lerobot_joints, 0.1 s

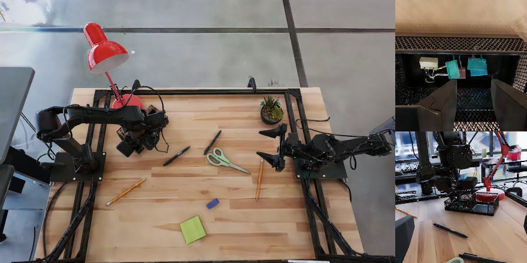R joints 9 1 1 2 23 3, 30 -220 192, 24 97 1, 97 -24 -7, 80. L joints 21 91 52 -57 -8 59, 106 256 47, 10 14 -98, -78 62 1, 23. Camera -305 23 1026, 42 -2 -91, -2 -100 1
{"right_j1.pos": 9.1, "right_j2.pos": 1.4, "right_j3.pos": 0.5, "right_j4.pos": 1.9, "right_j5.pos": 22.9, "right_j6.pos": 3.4, "right_grip.pos": 100, "left_j1.pos": 20.9, "left_j2.pos": 90.6, "left_j3.pos": 51.8, "left_j4.pos": -56.7, "left_j5.pos": -8.4, "left_j6.pos": 59.0, "left_grip.pos": 29}

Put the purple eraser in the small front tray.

{"right_j1.pos": 9.1, "right_j2.pos": 1.4, "right_j3.pos": 0.5, "right_j4.pos": 1.9, "right_j5.pos": 22.9, "right_j6.pos": 3.4, "right_grip.pos": 100, "left_j1.pos": 18.9, "left_j2.pos": 88.7, "left_j3.pos": 56.4, "left_j4.pos": -63.2, "left_j5.pos": -8.7, "left_j6.pos": 56.6, "left_grip.pos": 28}
